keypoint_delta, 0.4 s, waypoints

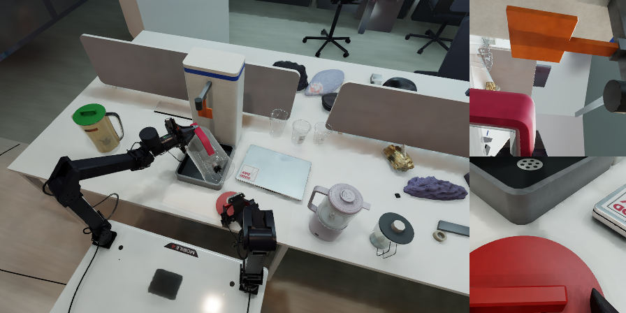R 4 1027 513, -38 41 83, 90 -3 43, 87. L -147 745 700, 83 -6 56, -12 -99 8, 12. Camera 1056, 1 80 60, 100 -1 0

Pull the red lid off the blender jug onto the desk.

R500500500496500498504500502 L503512499507523494503499492
